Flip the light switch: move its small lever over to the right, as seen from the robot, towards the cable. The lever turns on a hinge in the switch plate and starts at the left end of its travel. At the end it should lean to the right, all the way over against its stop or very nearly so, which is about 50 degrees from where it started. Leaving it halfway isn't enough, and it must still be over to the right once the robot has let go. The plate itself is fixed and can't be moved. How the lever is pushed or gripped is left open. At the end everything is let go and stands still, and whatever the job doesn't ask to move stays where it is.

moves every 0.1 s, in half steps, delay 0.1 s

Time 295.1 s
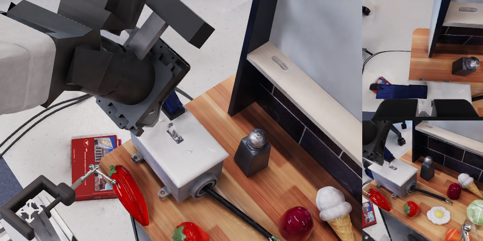C557 R493636339546581536564498423000

R510500509
R508500506
R505500503
R503500503
hold
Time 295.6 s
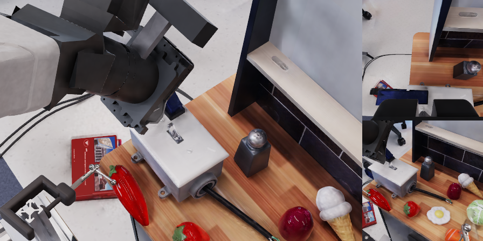C557 R494636340547580538563499423000

hold
R508500497500498500500
R511500494500502500500
R519500487500506500500
R524502483500508500500
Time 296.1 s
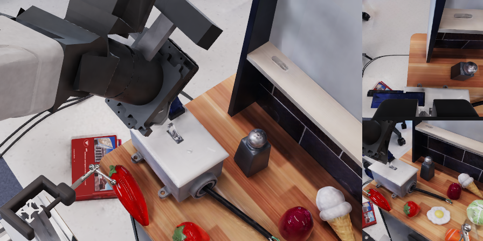C557 R496636339548579537562499422000

R527502480501510502500
R527502478499510503500
R521502480499508503500
R517502482498506501500
R517500482497506499500
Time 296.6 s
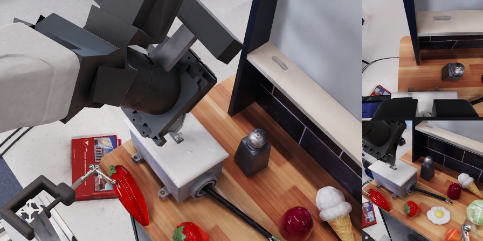C557 R500636336549579536558501418000

R518500479495508497500
R518488477495508497500
R518474477494508496500
R511448471494508496500
R505420465492508494500
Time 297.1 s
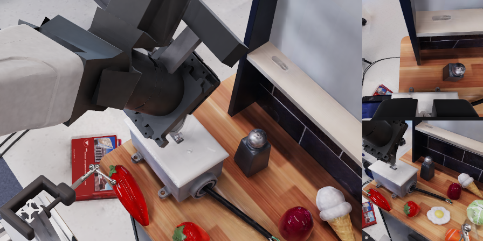C557 R500636336547580537558504418000

R494392451494508494500
R481376443496506493500
R470384441496504495540
R465402440493502498540
R468432448492502501540
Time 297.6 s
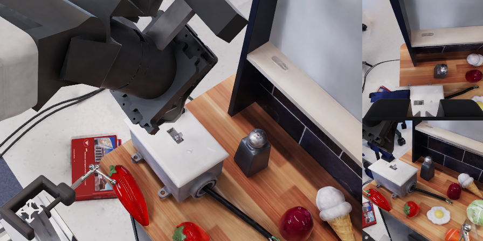C557 R499620331550578536555503417018

R472452455492502501540
R480466467494502500527
R488468477495502497517
R495468485
R498464488500502494500
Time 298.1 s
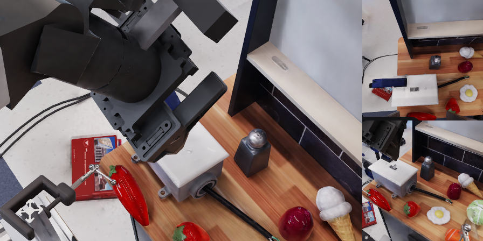C557 R495616325548581532555501417075

R499464492502502493500
R499464492502502493500
R501468496504502494500
R499480496
R497496497
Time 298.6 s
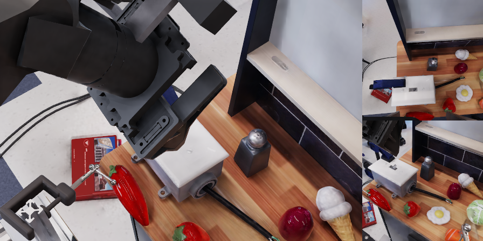C557 R495612324551579533554500416075

R496504499
R496504501
R498504501
hold
hold
